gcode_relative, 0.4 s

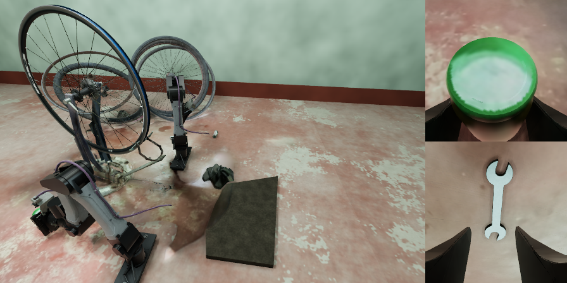R 84 -602 84, -16 -15 -98, -80 59 4, 46. L 439 214 29, 96 -19 -21, -19 -98 0, 58. Camera -335 727 817, 12 -83 -54, -99 -15 0

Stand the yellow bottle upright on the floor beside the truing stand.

T1 G91 G1 X-1.8 Y-4.4 Z-16.5 A-0.3 B0.2 C-0.5 S44.8
T2 G91 G1 X0.0 Y0.0 Z0.4 A0.0 B0.0 C0.0 S17.1
